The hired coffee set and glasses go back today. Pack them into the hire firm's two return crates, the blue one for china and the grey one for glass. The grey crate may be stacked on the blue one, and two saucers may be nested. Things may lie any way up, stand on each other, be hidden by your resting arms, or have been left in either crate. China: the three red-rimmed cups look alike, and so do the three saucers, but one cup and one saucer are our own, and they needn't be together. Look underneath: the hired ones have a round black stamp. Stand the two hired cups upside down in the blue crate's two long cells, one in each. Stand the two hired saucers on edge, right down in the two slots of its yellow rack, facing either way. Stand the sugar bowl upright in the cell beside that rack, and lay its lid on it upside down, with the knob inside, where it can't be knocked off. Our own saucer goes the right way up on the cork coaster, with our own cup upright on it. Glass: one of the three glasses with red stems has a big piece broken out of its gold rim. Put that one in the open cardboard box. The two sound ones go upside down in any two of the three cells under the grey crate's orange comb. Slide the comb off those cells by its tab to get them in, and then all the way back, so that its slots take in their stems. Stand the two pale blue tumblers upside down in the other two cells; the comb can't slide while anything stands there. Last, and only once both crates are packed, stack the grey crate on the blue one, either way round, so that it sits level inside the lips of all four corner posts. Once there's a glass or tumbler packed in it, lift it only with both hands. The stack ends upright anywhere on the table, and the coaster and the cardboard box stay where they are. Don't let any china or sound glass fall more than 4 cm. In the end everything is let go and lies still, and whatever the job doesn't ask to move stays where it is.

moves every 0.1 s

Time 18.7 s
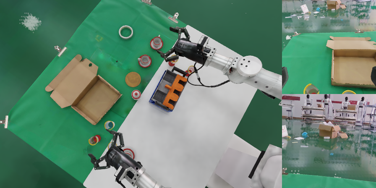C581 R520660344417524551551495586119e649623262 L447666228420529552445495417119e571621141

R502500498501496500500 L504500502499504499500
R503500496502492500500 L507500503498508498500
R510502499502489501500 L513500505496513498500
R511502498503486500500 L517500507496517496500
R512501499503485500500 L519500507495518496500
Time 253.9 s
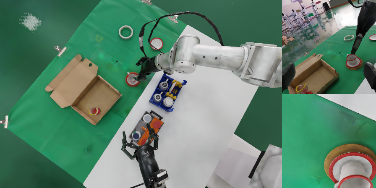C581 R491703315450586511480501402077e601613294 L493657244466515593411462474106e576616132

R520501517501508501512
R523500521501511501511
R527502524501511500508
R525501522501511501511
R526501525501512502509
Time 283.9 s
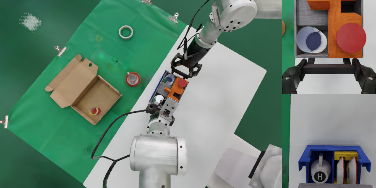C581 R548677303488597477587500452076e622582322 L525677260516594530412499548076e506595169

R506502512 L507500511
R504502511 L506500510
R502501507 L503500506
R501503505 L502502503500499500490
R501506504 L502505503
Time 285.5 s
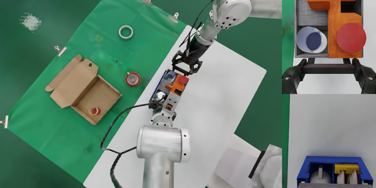C581 R551683308488596477588500452076e623583322 L528682265515594530412499547076e508598174

R500507501 L500507500
R500508500 L501508500e506508498
R500508500 L501507500e507509499
R500505500 L501504499
R500502500
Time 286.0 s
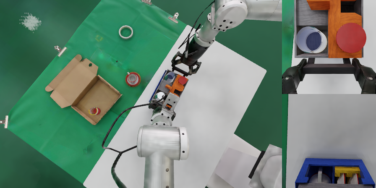C581 R551685308488596477588500452076e623584322 L528685265515594530412499547076e509600174

hold
hold
R499500500500500500525 L500499500500500500524
R499500500500500500525 L500500500500500500524
R500500500500500500520 L500499501501500500520
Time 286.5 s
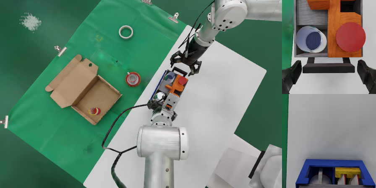C581 R551686308488597477588500452097e623584322 L528685265515594530412499548094e509600174

R500500499500500500506 L500499501501500500508
hold
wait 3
R500491499 L500491500
R500481499 L500482500
R500474502 L497474500
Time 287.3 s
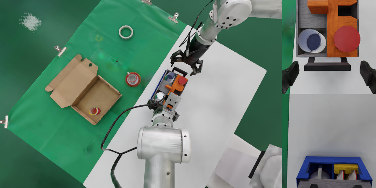C581 R551681308488597477588499452100e624583322 L528680264516594530412500548098e508598173

R500472504 L496472498
R502468507 L494468495
R503464509 L493464492
R502470509 L492470493e485475494
R501477507e503482505 L493477495e486475495
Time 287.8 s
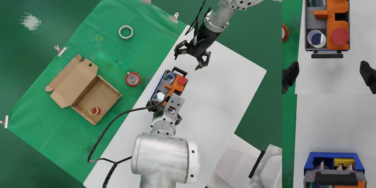C581 R552666310488596476588500452100e625577324 L527665261516594531412500547098e503591172

R502488503e503486504 L494489496
R502496504 L497497499
hold
hold
hold
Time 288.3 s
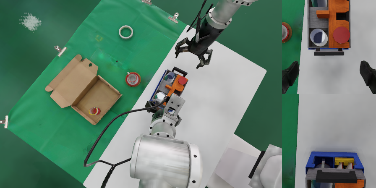C581 R552663311488597477588500452100e625574325 L526663261516594531412499548098e502588171

hold
hold
hold
hold
hold
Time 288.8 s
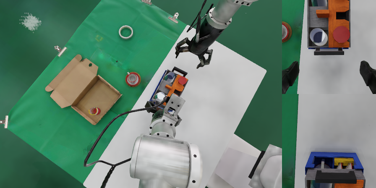C581 R552663311488597477588500452100e626574325 L526663261515594531412499548098e502588171

hold
hold
hold
hold
hold
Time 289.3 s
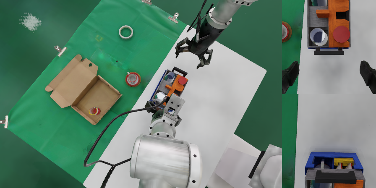C581 R552663311488597477588500452100e626574325 L526663261515594531412499548098e502588171

done
